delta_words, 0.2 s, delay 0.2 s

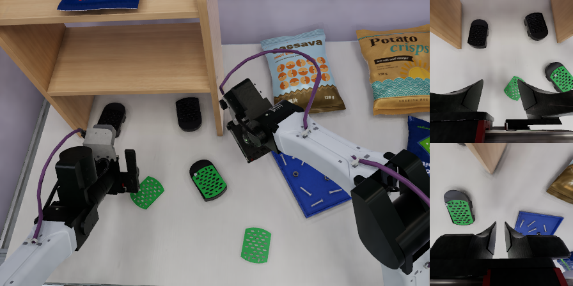R 27 782 380, -21 90 38, 87 -1 50, 19. L -290 768 340, 6 59 81, 100 1 -8, 83. Camera 852, -7 88 46, 100 8 0

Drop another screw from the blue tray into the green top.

R right 58 down 13 near 8 tipnear 22 cw 7 tipright 11 open 1 L right 0 tipaway 0
